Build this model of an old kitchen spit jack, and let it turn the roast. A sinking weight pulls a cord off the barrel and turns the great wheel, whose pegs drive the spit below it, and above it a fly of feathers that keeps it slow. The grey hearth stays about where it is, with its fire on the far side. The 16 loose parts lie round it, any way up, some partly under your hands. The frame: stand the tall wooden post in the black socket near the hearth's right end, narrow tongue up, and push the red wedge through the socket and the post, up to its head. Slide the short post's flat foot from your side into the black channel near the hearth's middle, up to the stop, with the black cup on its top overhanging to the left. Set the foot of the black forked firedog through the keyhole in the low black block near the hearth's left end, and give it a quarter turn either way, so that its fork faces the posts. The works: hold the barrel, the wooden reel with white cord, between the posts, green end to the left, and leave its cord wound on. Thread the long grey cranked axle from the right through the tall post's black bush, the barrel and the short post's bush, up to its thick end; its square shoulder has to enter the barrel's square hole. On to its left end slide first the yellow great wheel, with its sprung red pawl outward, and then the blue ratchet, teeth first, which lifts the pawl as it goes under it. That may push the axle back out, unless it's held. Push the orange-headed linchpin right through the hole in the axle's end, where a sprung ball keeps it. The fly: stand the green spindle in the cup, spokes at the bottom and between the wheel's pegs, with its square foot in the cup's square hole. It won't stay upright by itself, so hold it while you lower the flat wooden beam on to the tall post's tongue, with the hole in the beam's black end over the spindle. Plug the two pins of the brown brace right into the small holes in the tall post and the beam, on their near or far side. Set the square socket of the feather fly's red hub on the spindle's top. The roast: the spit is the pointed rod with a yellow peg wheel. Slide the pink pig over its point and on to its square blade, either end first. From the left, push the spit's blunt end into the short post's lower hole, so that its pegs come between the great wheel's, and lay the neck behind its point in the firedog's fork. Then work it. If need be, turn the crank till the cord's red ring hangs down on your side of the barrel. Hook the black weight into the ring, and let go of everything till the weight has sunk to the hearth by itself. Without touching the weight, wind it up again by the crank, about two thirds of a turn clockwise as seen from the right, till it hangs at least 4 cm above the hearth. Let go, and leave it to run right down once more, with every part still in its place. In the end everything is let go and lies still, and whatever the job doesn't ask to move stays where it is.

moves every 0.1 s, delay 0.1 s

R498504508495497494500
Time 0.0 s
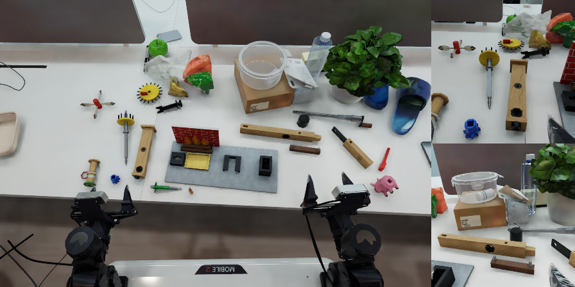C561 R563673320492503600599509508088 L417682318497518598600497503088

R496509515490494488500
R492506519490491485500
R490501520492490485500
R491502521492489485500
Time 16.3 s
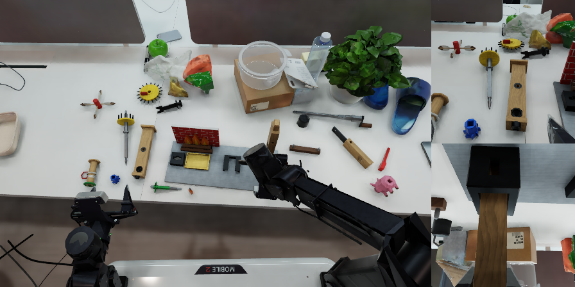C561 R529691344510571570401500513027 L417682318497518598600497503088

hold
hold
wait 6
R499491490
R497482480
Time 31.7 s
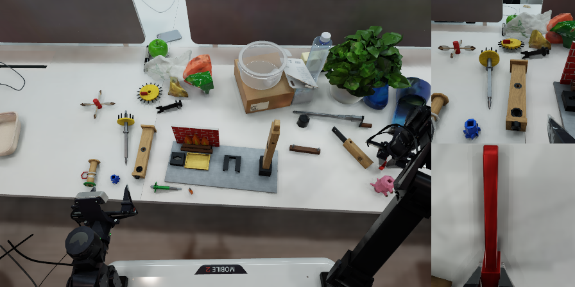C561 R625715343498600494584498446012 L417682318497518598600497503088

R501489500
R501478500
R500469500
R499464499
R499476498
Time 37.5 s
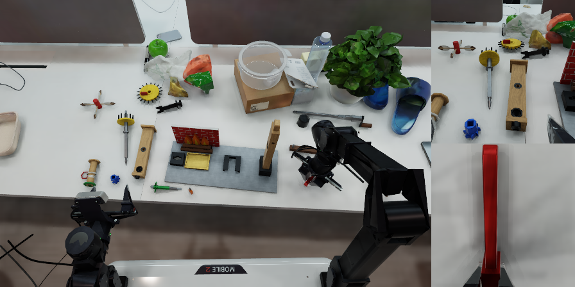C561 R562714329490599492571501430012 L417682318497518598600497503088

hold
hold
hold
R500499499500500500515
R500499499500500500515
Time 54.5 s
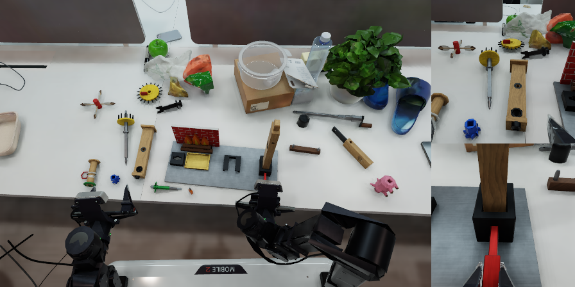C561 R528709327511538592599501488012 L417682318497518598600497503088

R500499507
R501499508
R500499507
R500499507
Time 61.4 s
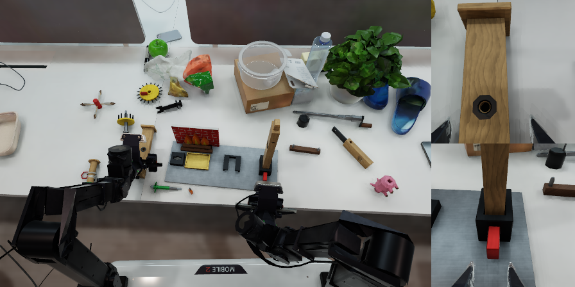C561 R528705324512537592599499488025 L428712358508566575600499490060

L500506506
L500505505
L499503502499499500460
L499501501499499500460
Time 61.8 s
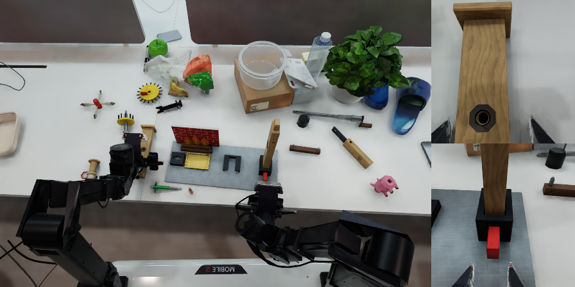C561 R528705324512537592599499488025 L428714360508566575599499490054

L499502499499499500460
L499502498499499500465
L499502499499499500464
L499502499499499500464
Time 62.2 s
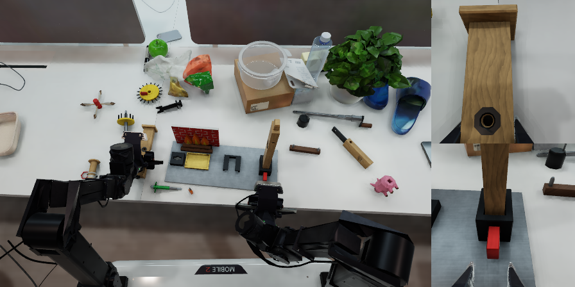C561 R528705324512537592599499488025 L428713361507566575600500490036

L499502498
L499502499
L499502499
L499502499
L499502499
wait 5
L499490499
L500478499
L500469499
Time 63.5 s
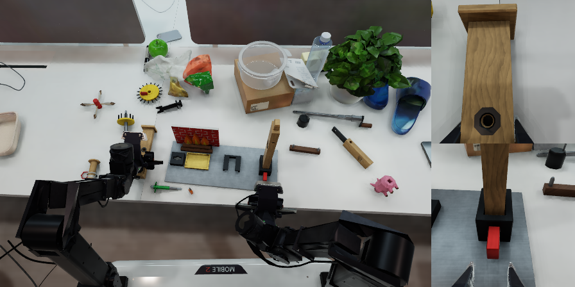C561 R528705324512537592599499488025 L427713360506568573600500492036

L502462504503502500490
L503471506504502500490
L503484505504502500490
L503491505504502499490
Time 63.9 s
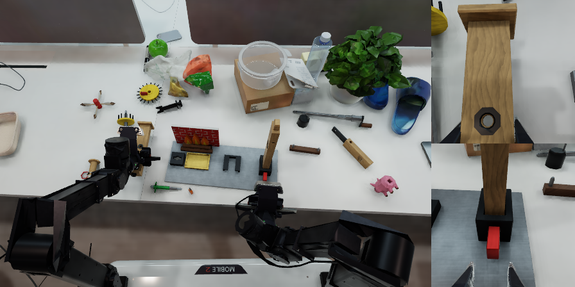C561 R528705324512537592599499488025 L427705359506569572600500492036

L503489506504502499490
L503489506505502499490
L502489506505501500490
L502489506505501500490
L502493504503501500490
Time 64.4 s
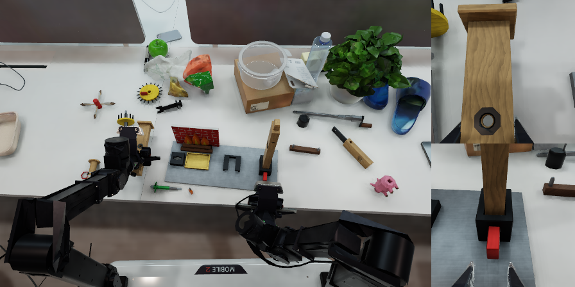C561 R528705324512537592599499488025 L427704360506568573600500492036

L502496502
L501498502
L501498501
L501498501
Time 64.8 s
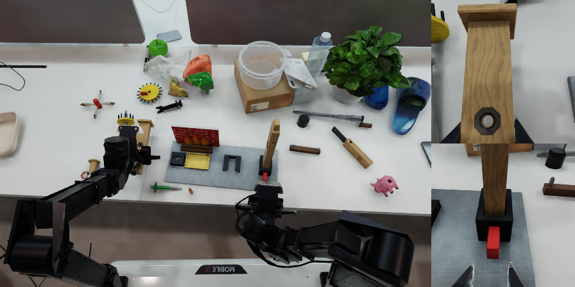C561 R528705324512537592599499488025 L427703360506567574600500492036

hold
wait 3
L508495488497499493490
L516490477495497487490
L516494476494498487490
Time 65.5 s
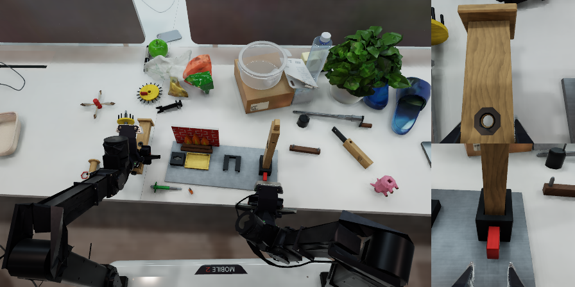C561 R528705324512537592599499488025 L429700359509566574600496492036

L517499476491496485490
L520499475489495483490
L525496474488495481490
L526496475487494480490
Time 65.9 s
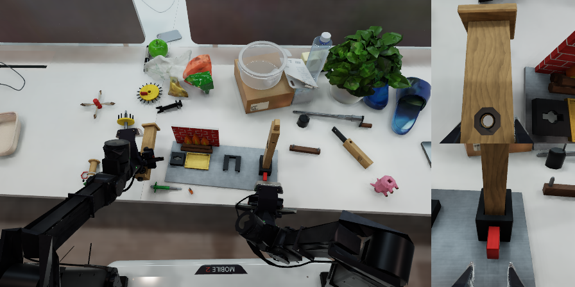C561 R528705324512537592599499488025 L437697351519569570597477497036

L525496477486493481490
L525495480486493481490
L525495481485493482490
L525496482484493482490
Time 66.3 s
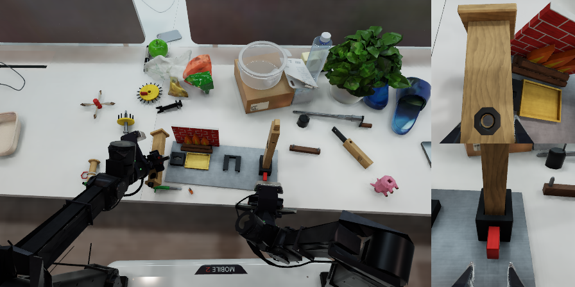C561 R528705324512537592599499488025 L447693344530573562589455509036

L524496483484493483490
L524497484483492483490
L524496484482492484490
L525497484482492485490
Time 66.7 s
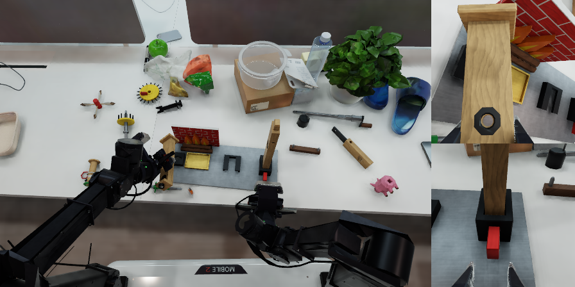C561 R528705324512537592599499488025 L456690339541575552577441525036

L525498485481492486490
L524499485480492486490
L524499486480492487490
L524499487479492487490
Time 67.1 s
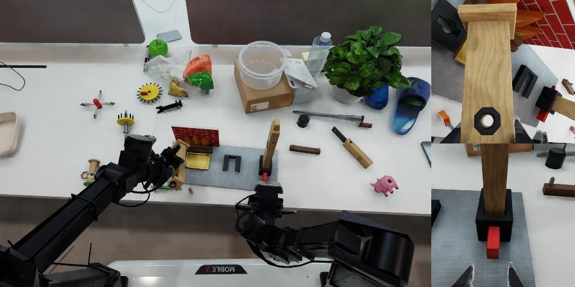C561 R528705324512537592599499488025 L465687335550576542562435544036

L524499487479492488490
L524499488478492489490
L524500488478492490490
L524500489477492491490
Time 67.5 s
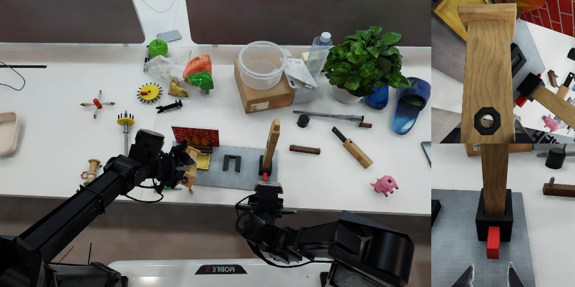C561 R528705324512537592599499488025 L473686333557576532549437560036

L523500489477492492490
L523500490477492492490
L523500490476492493490
L524501491476492493490
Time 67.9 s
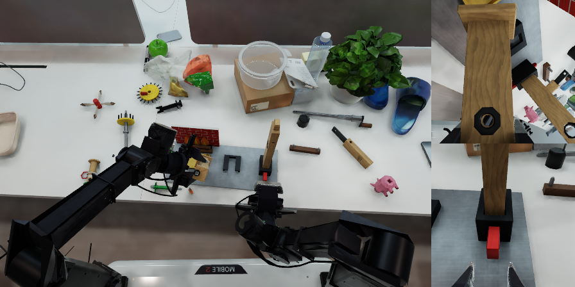C561 R528705324512537592599499488025 L484684331563575519534451580036

L524501492475492494490
L524501493475492495490
L523502496475492496490
L522503497475492496490
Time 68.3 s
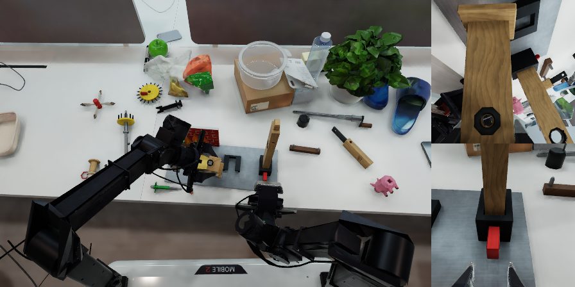C561 R528705324512537592599499488025 L493683331567574507523471593036

L519505500476493497490
L517506501479495498490
L513506500482496499490
L507504496487498500490
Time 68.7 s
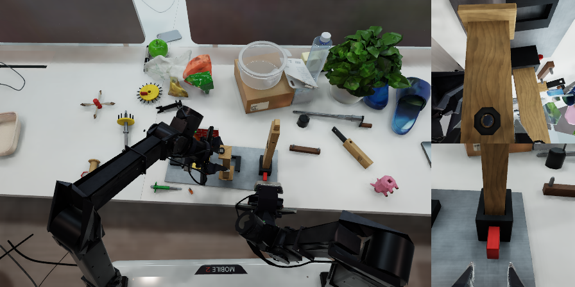C561 R528705324512537592599499488025 L500684335570572497513491599036

L502507493492499500490
L500510493494500500490
L500512493495500499490
L501511494495501499490
